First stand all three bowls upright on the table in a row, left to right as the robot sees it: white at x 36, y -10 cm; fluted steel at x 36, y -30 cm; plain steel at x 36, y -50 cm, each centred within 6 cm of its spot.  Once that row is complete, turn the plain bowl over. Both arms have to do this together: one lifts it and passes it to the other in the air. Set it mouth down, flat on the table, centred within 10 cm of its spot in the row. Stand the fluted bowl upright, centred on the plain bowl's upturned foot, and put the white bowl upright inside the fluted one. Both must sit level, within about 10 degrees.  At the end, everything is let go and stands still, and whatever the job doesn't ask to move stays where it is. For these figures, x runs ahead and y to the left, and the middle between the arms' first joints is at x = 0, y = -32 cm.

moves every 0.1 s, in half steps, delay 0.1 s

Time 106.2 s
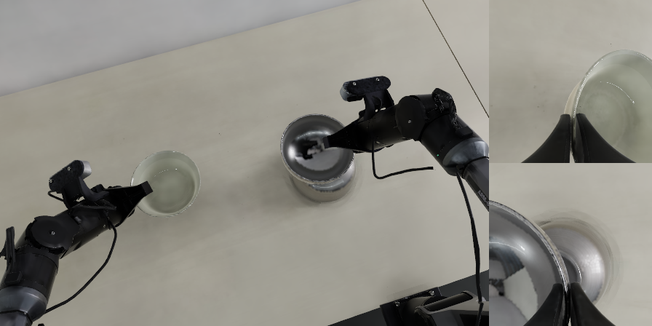C571 R549685323475595521595520526005 L451681298531578555582449525004

R531504502 L542482512
R527504502 L537484510
R521502500 L531486508
R516502501 L525490506
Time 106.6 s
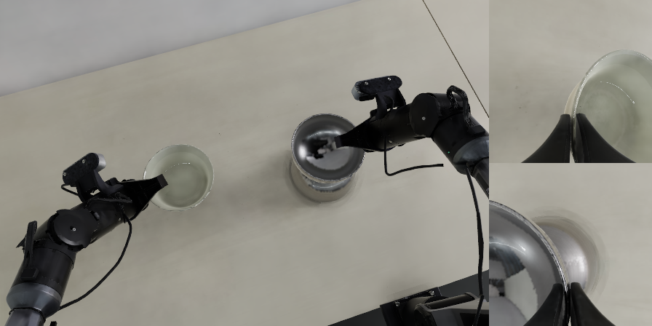C571 R553686324475595520595520526005 L457679300531578555582449525004

R509502499 L515494505
R504502499 L513496504
R504506499 L515496505
R506506500 L520496504
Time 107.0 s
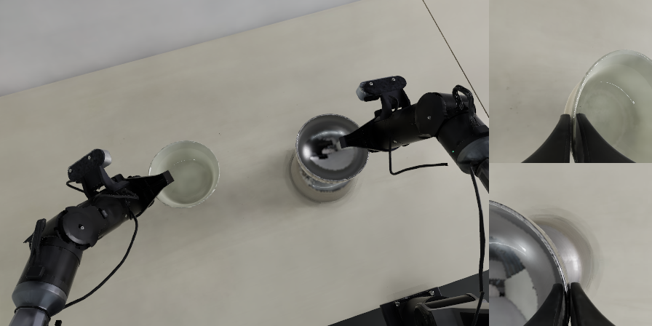C571 R555687324474595520594520526005 L459677301531577555582449525004

R506508500 L520498504
R504508501 L514500502
R501506503 L510504503
R501502503 L506506502
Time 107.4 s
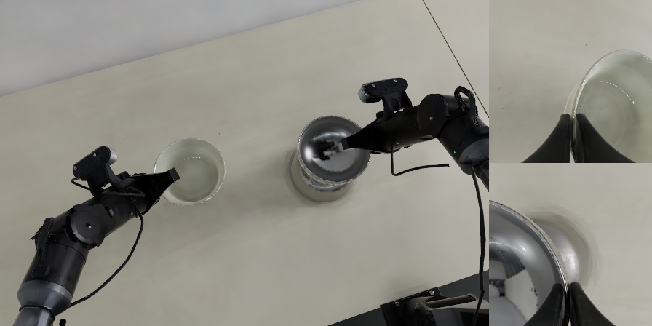C571 R556687323474595520594520526005 L461676301531577555582449525004

R501502503 L504506501
L504506501
L504506501
L503506499
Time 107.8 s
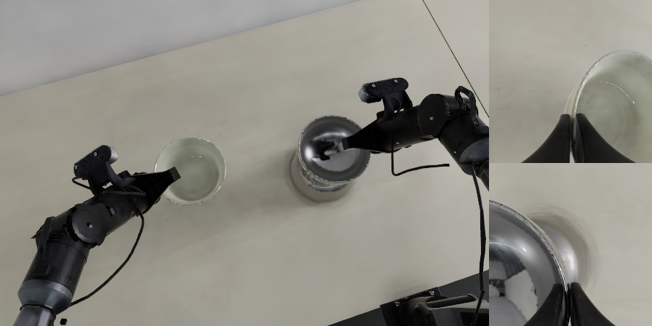C571 R556687324474594520594520526005 L461676302531577556582449525004

L503506497
L503506497
L503506497
L503506497
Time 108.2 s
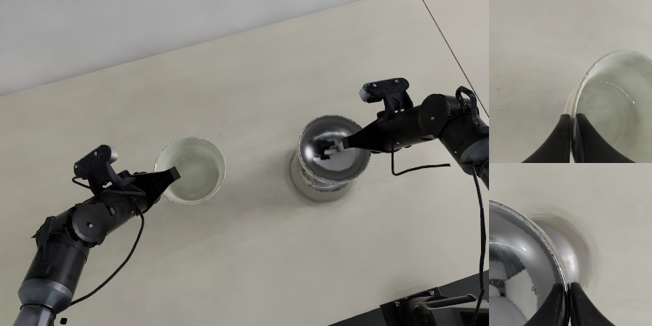C571 R556688324473594520594521526005 L461676302531577556582449525004

L503506497
L503506497
L503506497
L503504499
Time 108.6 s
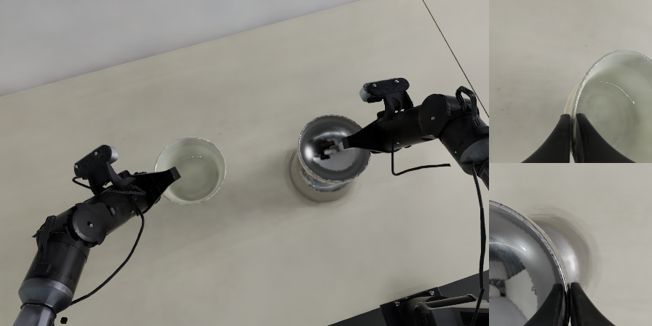C571 R556688324473594520594521525005 L461676302531577555583449525004

hold
hold
hold
hold
R499504502
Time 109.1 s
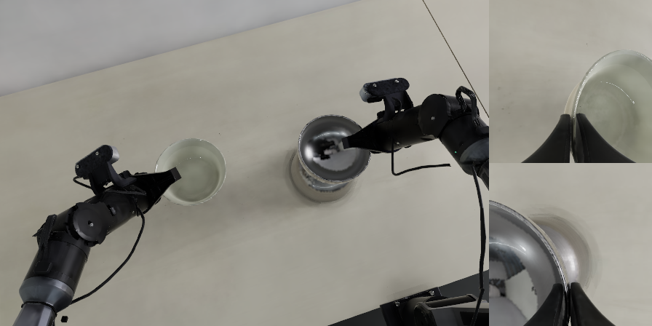C571 R556688324473594520594521525005 L462677302531578555583450524004

R499506502
R501512503
R503516503
R503514503 L502496501
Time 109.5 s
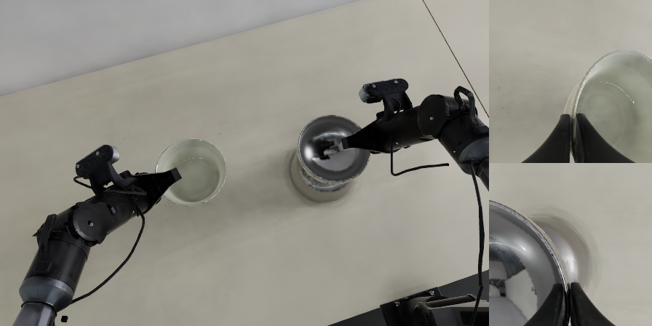C571 R556689324473594520594521525005 L462677302531578554583450524004

R501510503 L502494501
R500506500 L518480504
R501506498 L534468507
R501504498498500499526 L553460511
